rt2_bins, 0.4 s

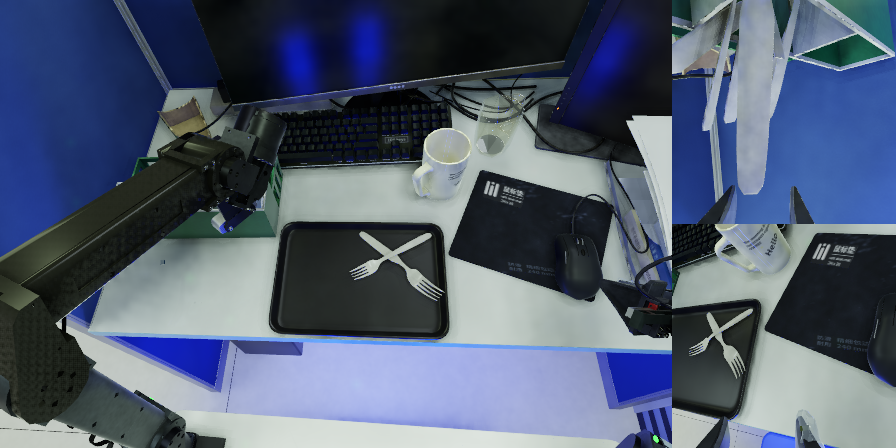R 209 -278 204, 65 47 -59, 17 -86 -49, 30. L 393 311 203, 50 72 -48, -78 61 11, 26. Camera -2 3 723, 49 11 -87, 7 -99 -9

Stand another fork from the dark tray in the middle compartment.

0 128 128 128 128 128 128 169 116 115 146 128 128 128 176
